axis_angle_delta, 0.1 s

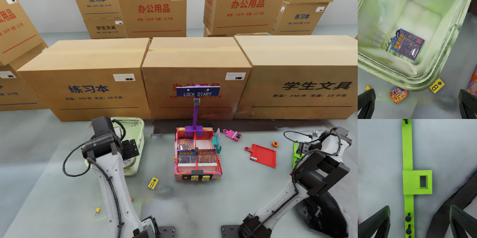R 338 -613 73, 29 -17 -94, -49 -87 0, 71. L 247 313 273, 42 17 -89, 38 -92 0, 95. Camera -71 69 822, 68 1 -73, -1 -100 -2

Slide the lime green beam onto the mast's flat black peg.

right position: 0.7 -0.4 -1.6; rotation: -0.95 -0.31 0.02 1.0; gripper: 7.2
left position: 0.0 0.0 0.0; rotation: 0.35 -0.79 -0.51 0.1; gripper: 9.6
